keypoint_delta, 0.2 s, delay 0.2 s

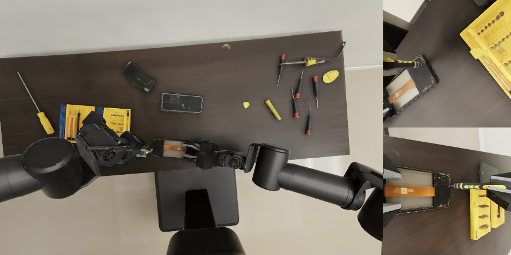R -12 688 -97, -79 60 8, 10 0 100, 34. L -156 603 -88, 25 94 -24, 65 2 76, 16. Camera 714, 1 100 -1, 100 -1 0

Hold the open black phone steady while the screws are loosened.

R502504498501504494503504503 L501506500490499487510499511
